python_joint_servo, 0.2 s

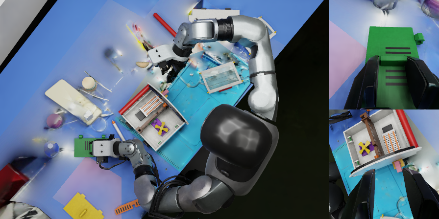R joints -92 -70 58 1 78 67 44, 283 -91 187, 5 60 -80, 78 -52 -35, 29. L joints -54 43 -77 24 -96 -30 55, 383 223 16, 76 44 -48, 54 -84 9, 27. Camera 130 154 1206, 10 -15 -98, -84 -55 0
right.servo_j([-1.604, -1.217, 1.012, 0.010, 1.366, 1.171, 0.766])
right.gripper.move(0.029)
left.servo_j([-0.947, 0.743, -1.347, 0.410, -1.672, -0.532, 0.966])
left.gripper.move(0.027)

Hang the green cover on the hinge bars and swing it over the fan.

right.gripper.move(0.030)
left.servo_j([-0.961, 0.805, -1.356, 0.280, -1.643, -0.534, 1.057])
left.gripper.move(0.000)
